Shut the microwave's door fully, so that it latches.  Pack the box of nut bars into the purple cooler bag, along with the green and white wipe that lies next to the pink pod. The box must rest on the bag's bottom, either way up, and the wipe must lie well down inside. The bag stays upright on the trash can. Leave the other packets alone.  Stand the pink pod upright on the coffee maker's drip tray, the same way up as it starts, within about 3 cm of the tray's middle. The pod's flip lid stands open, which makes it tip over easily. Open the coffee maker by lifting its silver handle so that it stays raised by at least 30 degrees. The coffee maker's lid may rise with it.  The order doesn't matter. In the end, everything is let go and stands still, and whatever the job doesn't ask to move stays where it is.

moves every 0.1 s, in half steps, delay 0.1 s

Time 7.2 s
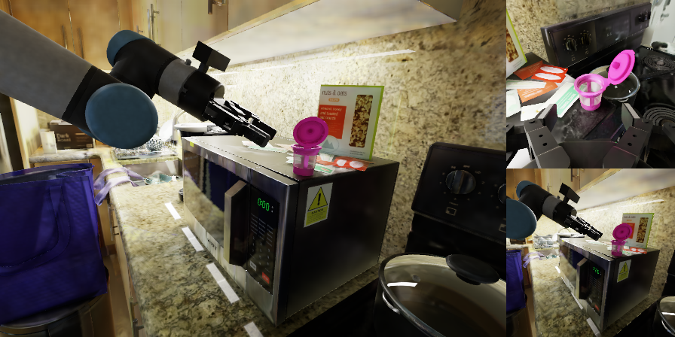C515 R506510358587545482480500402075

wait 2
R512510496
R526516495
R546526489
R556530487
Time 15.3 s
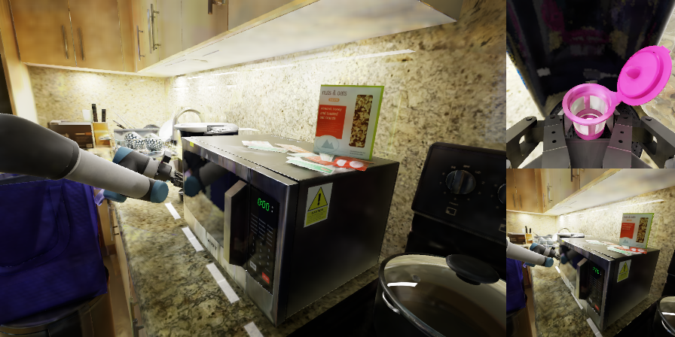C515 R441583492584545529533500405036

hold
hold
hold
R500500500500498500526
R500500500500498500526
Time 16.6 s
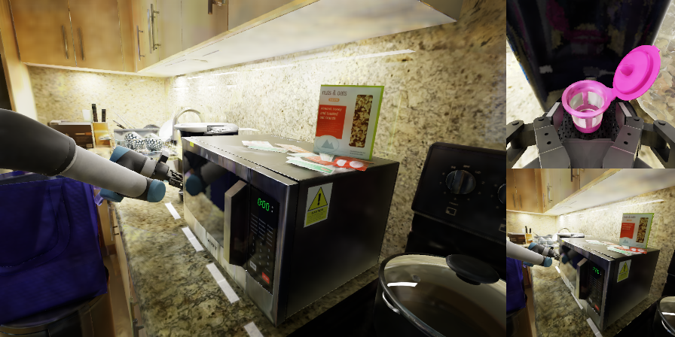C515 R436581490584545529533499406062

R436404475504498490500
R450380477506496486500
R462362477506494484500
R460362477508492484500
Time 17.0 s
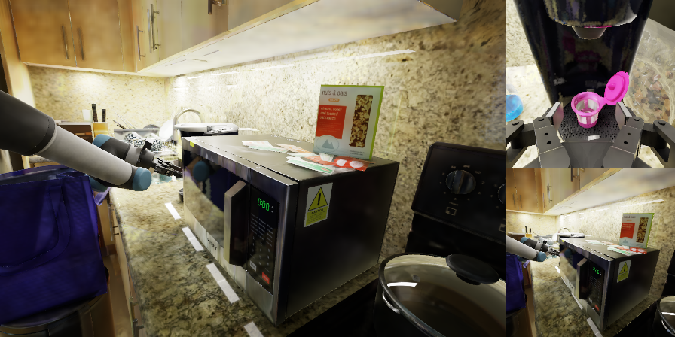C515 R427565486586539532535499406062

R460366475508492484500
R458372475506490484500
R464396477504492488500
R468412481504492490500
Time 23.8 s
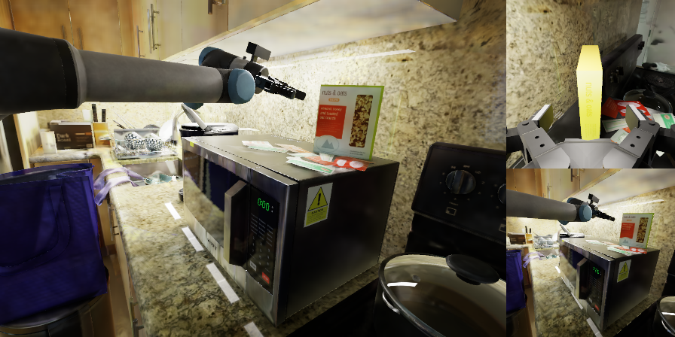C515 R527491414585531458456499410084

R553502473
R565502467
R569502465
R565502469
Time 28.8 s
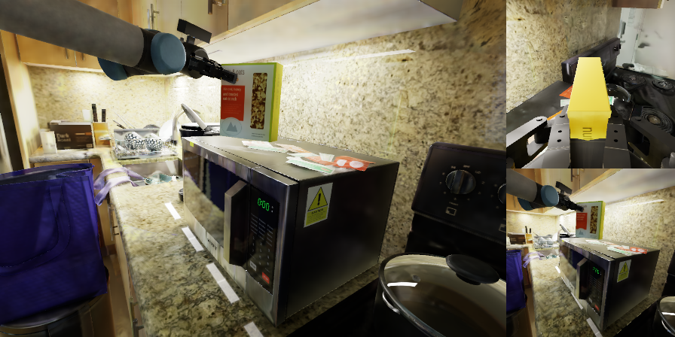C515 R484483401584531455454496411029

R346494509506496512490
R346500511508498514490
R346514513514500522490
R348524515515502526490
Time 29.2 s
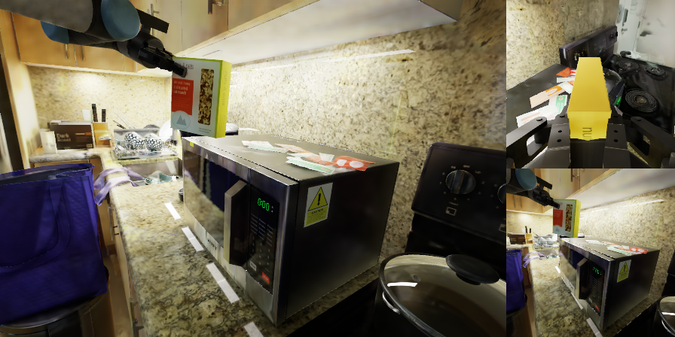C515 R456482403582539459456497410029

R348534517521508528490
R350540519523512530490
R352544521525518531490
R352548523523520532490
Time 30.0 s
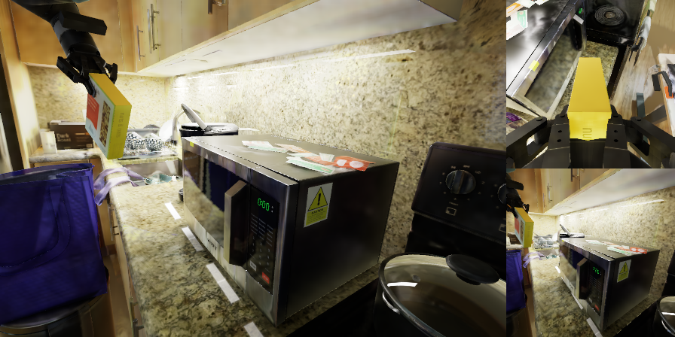C515 R401495410551577461438501422029

R352560523509540532490
R354562521507542532490
R356568521501544530490
R358574521497546528490
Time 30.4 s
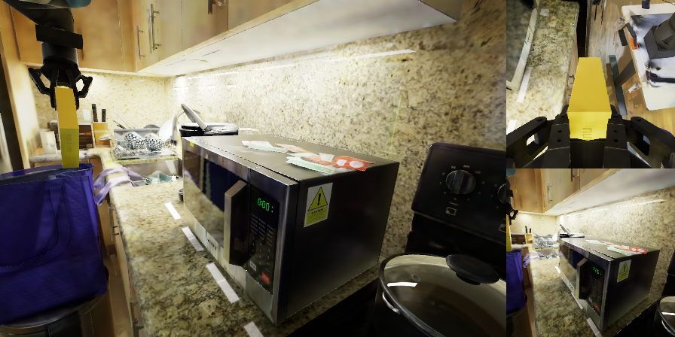C515 R374505414524587457421491439029

R365582525496552522490
R369588529496558518490
R385600536496564508490
R395606540496566502490
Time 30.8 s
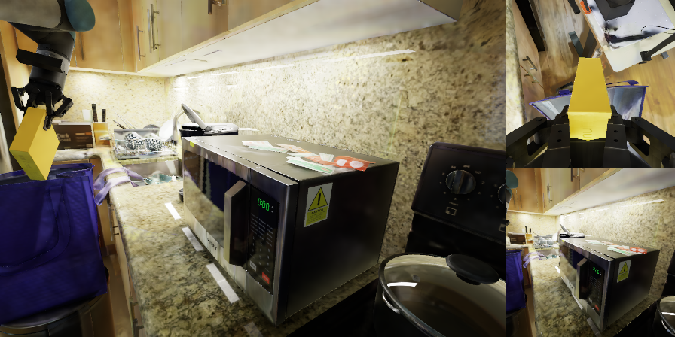C515 R350519418497588453407479469029

R415622536496566492490
R425632531494564486490
R444648513490552480490
R454654499486542478490
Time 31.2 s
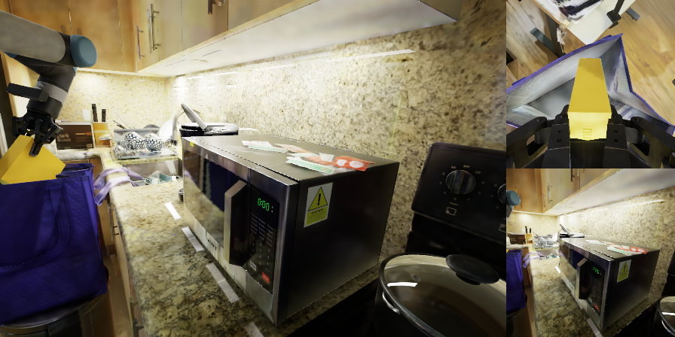C515 R333544425482588456402487513029

R468658479482526478490
R475656471478516480490
R479656464478504488490
R479656462478498496490
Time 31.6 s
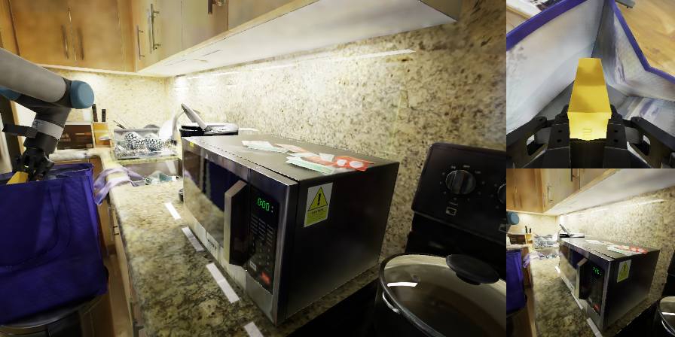C515 R329568422487585449403500525029

R481650456476498506490
R481642452474500509490
R485618456478502512490
R487598460484502510490
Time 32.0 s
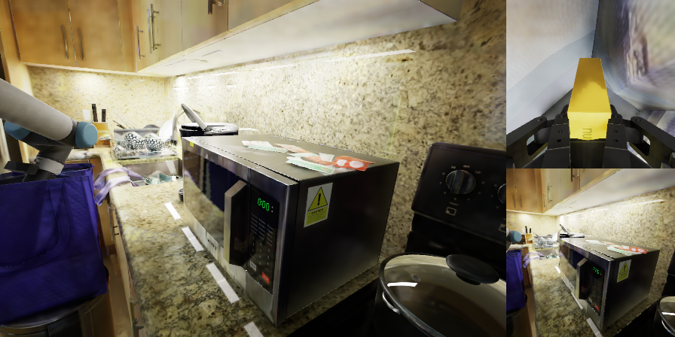C515 R325593414485577438403501524029

R493568472492502506490
R494550478
R498526490
R498516494
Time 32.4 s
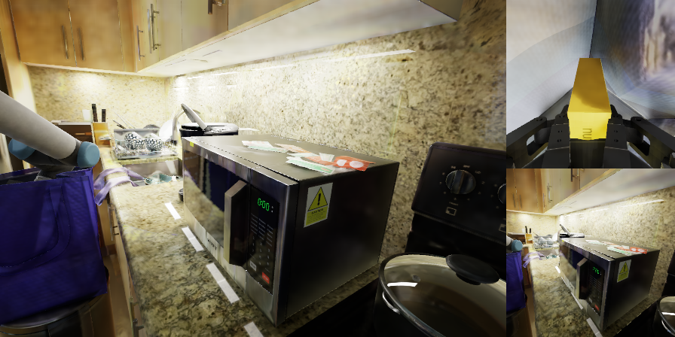C515 R324604410483574435403499525029

R500508496
R500508496
R498506496
R498506496
R500504496
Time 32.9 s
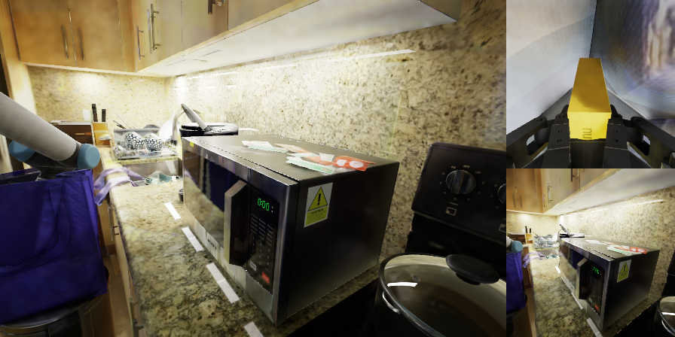C515 R324605410483574435403499525029

R500504498
hold
hold
hold
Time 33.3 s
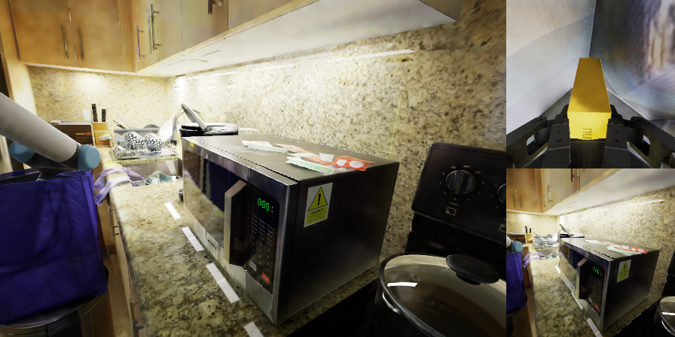C515 R324606409482573434403499525029

hold
R500500500500500500531
R500500500500500500531
R500498500500500500531
R500498500500500500522
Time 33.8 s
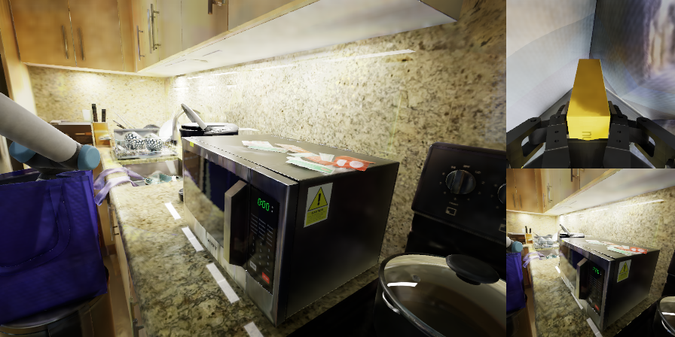C515 R324606409482573434403499525050

R500498500500500500510
hold
R502482506
R504464512500498500500
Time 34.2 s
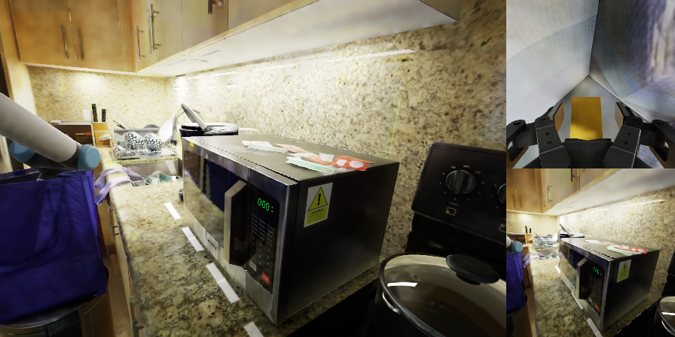C515 R324605409482573434403499525060

R518440512510480500500
R528430511520464500500
R540418505528450503500
R544416501530446503500
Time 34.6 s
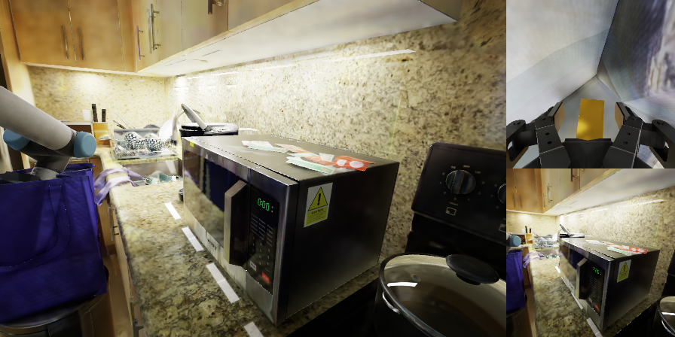C515 R328594411493579439400497507060

R552408499532444505500
R554402501532446505500
R550406505528456505500
R544416507524466504500
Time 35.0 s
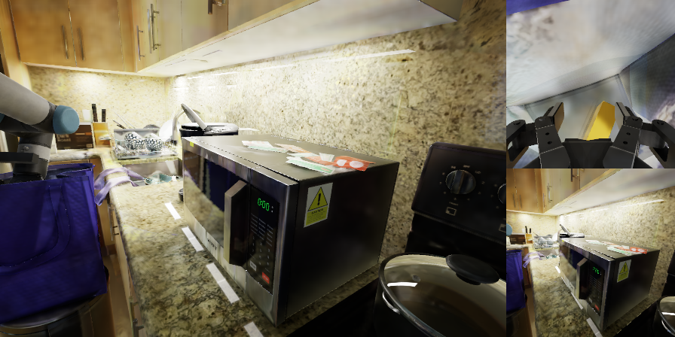C515 R336579411507588454403496477060

R532442507516478504500
R524460506510484502500
R512482502504492500500
R508490500
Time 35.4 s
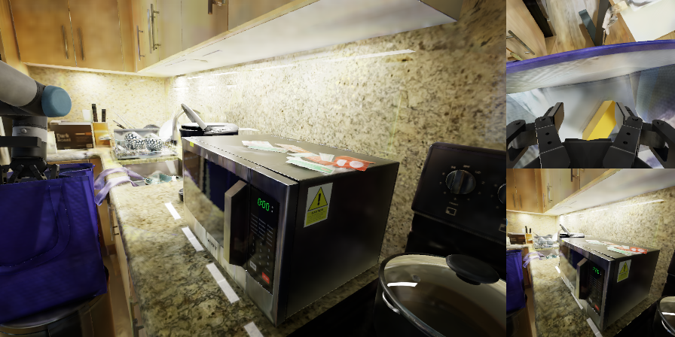C515 R342569412511592464407496463060

R504498500
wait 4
R514484504504494502500
R526468509508486502500
R556436515514472504500
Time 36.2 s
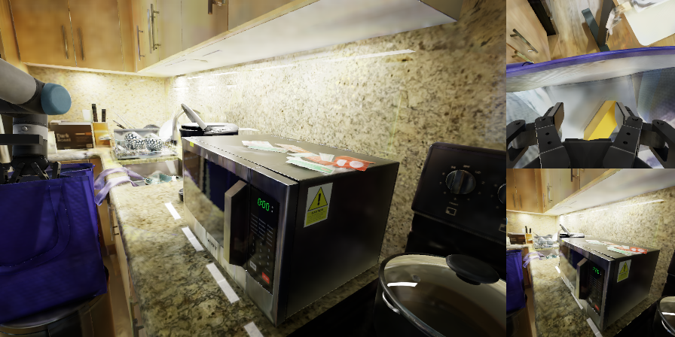C515 R344567413512593466408497460060

R576416519518464506500
R606404514514460504500
R618410504508460500500
R630422487500464492500
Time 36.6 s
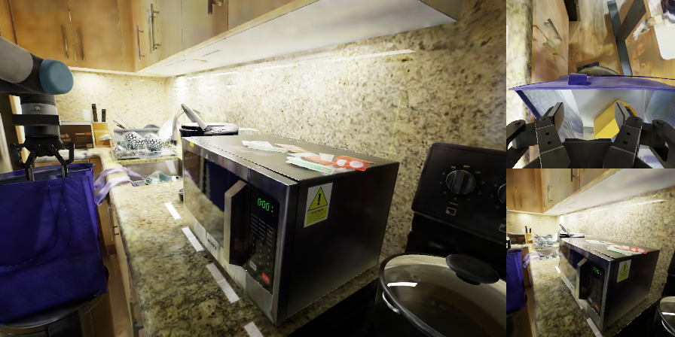C515 R361551416516596478421499438060

R634430477496468490500
R639440469490474486500
R643446465486476484500
R643452463484480482500
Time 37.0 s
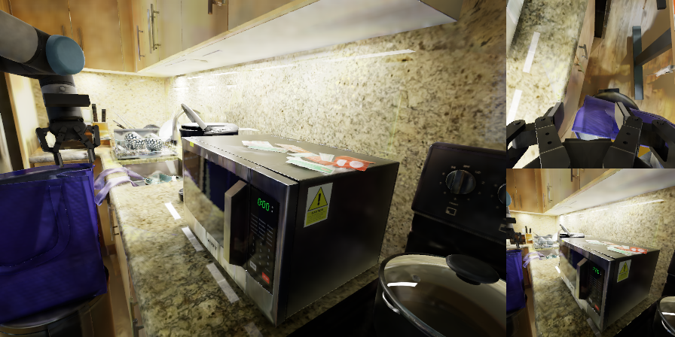C515 R383540411526594478433501426060

R643452461484482482500
R643454461482486482500
R645454459482488480500
R645454461484490478500
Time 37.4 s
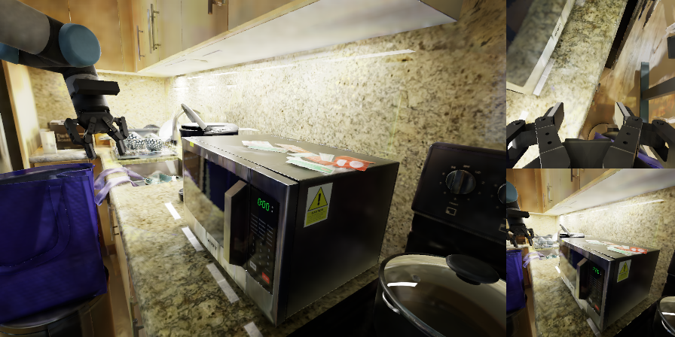C515 R409532404540587472442501419060

R643456461484492478500
R643456461484496478500
R645458459484498478500
R645460461484500476500
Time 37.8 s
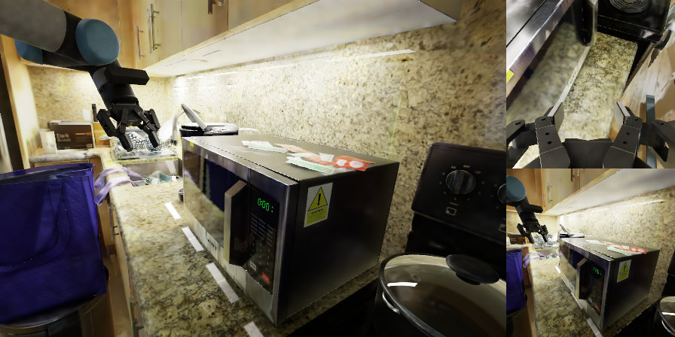C515 R436524397553577466445500416060

R645462463484500476500
R647466465484502478500
R647468463484502480500
R649474465486506480500
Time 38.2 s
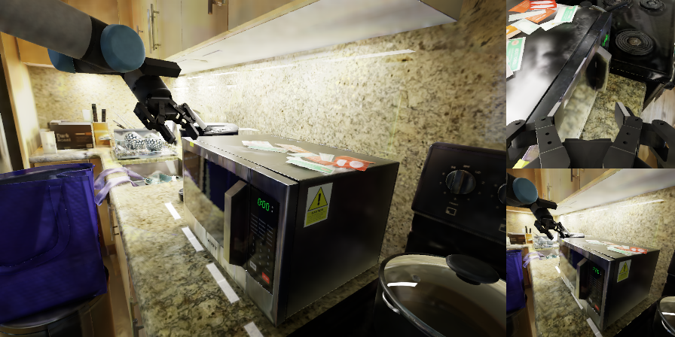C515 R462516390564565459445501417060

R649478465486506480500
R647484467488508480500
R645486467488508480500
R623490472492508482500
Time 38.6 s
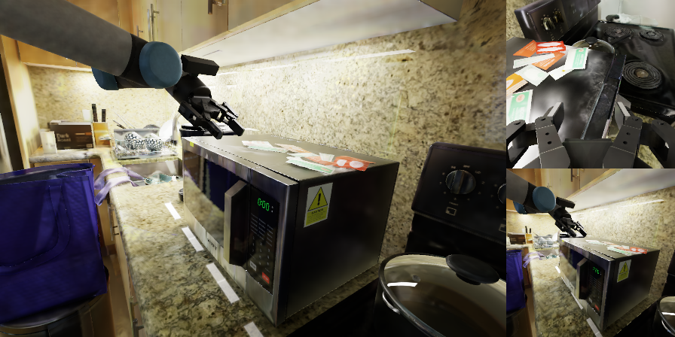C515 R489512383570553451442501419060

R604492478494508484500
R570496485496506490500
R550498491498504492500
R522502496
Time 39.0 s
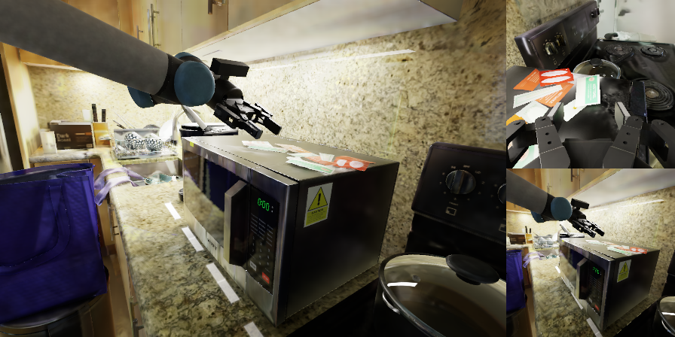C515 R507510379572544446438504421060

R510504500
R502504502
R502504502
R502504502
R500504502
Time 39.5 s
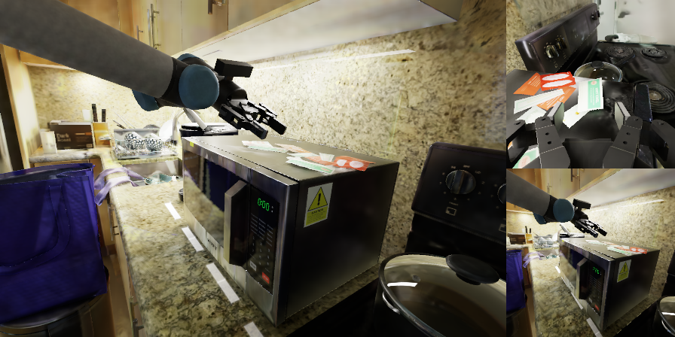C515 R509510378572543446438505422060

hold
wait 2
R512508492
R522516482
R539530469
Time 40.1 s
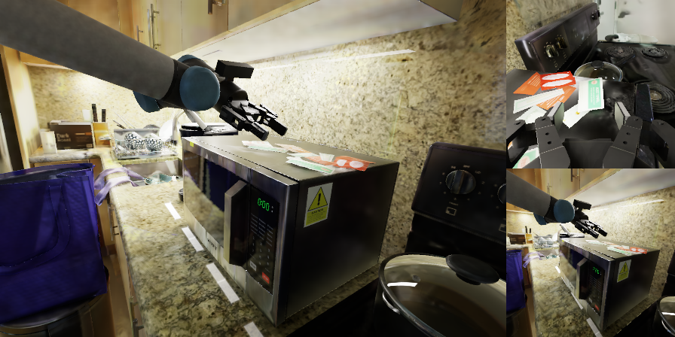C515 R510511378572543446438505422060

R549538461
R545540465
R533536473
R516530484
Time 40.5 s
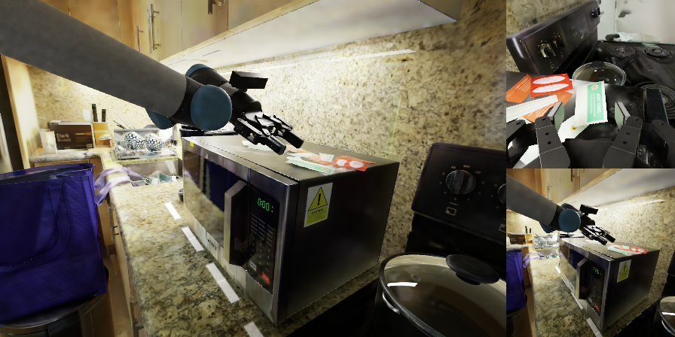C515 R518517371572543446438505422060

R510524490
R502514496
R500508498
R500506500
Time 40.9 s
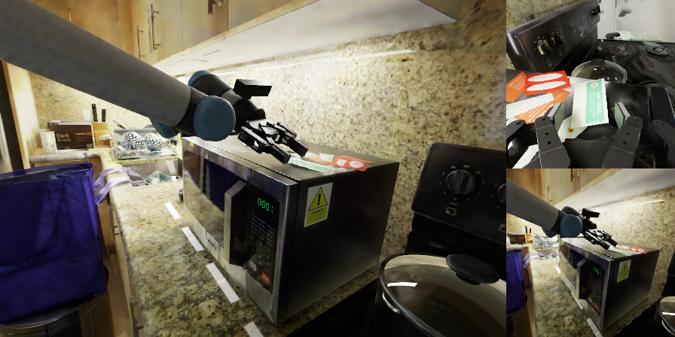C515 R519520370572543446438505422060

hold
hold
hold
hold
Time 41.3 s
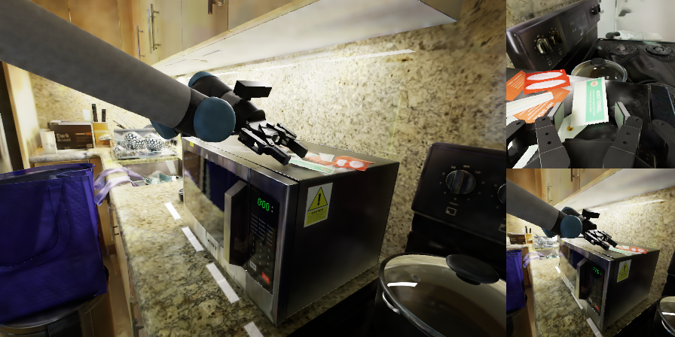C515 R519520370572543446438505422060

hold
hold
R500502498
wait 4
R500502500500498500460
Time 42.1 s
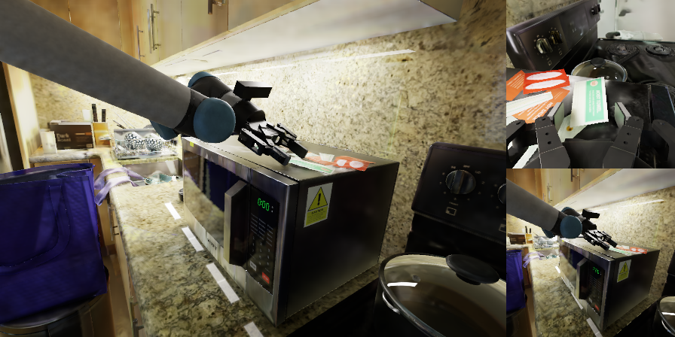C515 R519521370572543446438505422060

R500502500500498500460
R500502500500500500460
R500502500500500502460
R500500500500500500465
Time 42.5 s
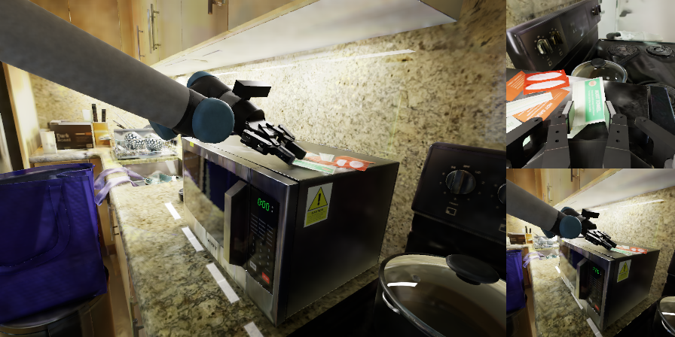C515 R519520370572543446439505421035

R500500500500500500466
R492500506500500500466
R494502506
R494500506
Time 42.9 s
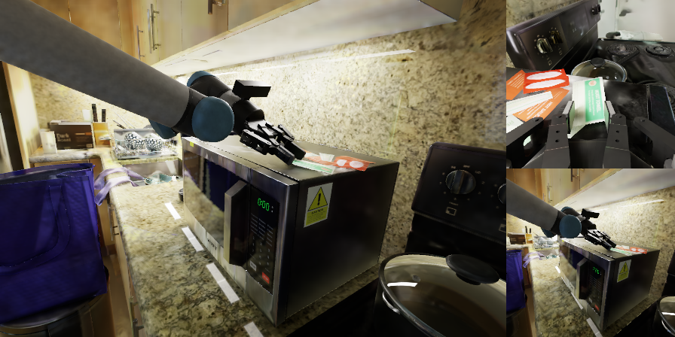C515 R518520370572543446438505421035

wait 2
R494486500
R490470496
R486464492
R484468492
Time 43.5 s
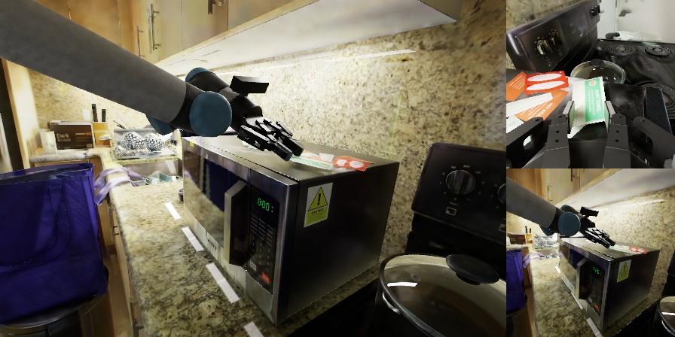C515 R517518370572543446438505421035

R488482494
R494488498
R498494500
R498494502
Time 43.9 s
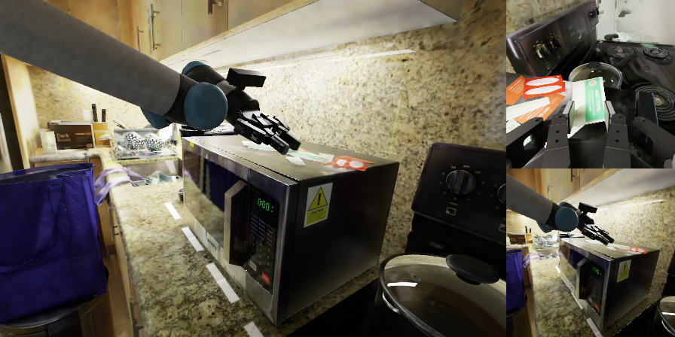C515 R516515369572544446438504421035

R498494502
R498494500
R500494500
R500496500
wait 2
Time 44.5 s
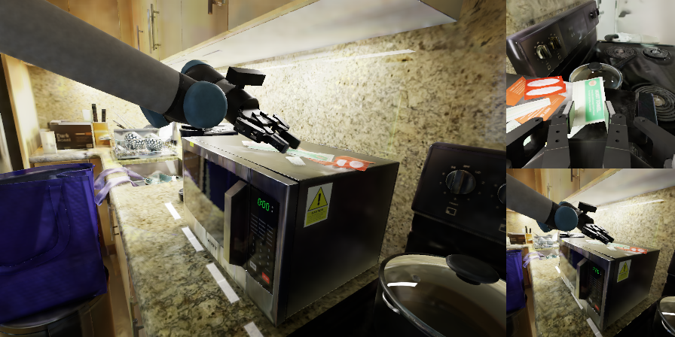C515 R515515369572543446439505421035

hold
R480496506
R462492513500498502490
R419486526502496506490
R391484536504494510490
R363484545508494512490
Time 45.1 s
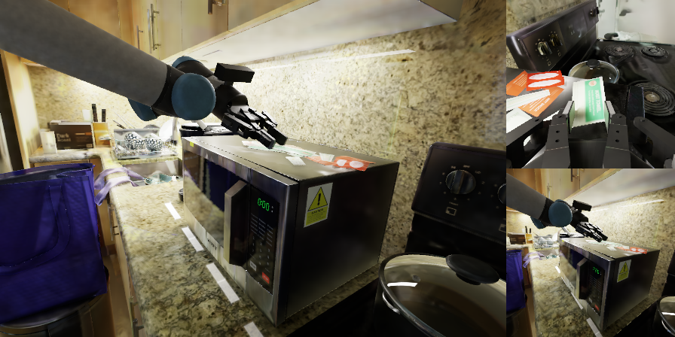C515 R506513372572545447440504420035

R359486547508492514490
R355488549510492516490
R355492549510492516490
R353500551512492520490
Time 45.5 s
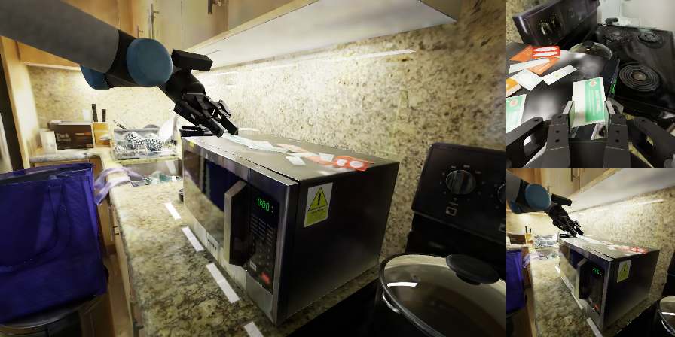C515 R481510381570554453443503418035

R353508551512492522490
R353514551513492528490
R353518553513494528490
R355520553513494532490
